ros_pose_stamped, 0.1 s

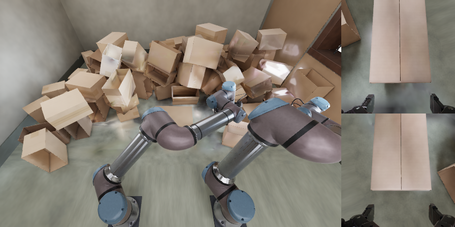R 433 -686 227, 8 20 -98, 93 -36 0, 87. L 545 -389 226, -8 -19 -98, -93 36 0, 88. Camera -100 6 1046, 66 2 -75, -1 -100 -3
right_pose: {position: {x: 0.4332, y: -0.6862, z: 0.2272}, orientation: {x: -0.819, y: -0.563, z: -0.090, w: 0.059}}
right_gripper: {position: 0.0872}
left_pose: {position: {x: 0.5452, y: -0.3893, z: 0.2256}, orientation: {x: 0.561, y: -0.821, z: 0.058, w: 0.086}}
left_gripper: {position: 0.0876}

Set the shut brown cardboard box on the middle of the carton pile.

right_pose: {position: {x: 0.4364, y: -0.6825, z: 0.2076}, orientation: {x: -0.818, y: -0.566, z: -0.087, w: 0.061}}
left_pose: {position: {x: 0.5457, y: -0.3903, z: 0.2067}, orientation: {x: 0.561, y: -0.821, z: 0.058, w: 0.085}}
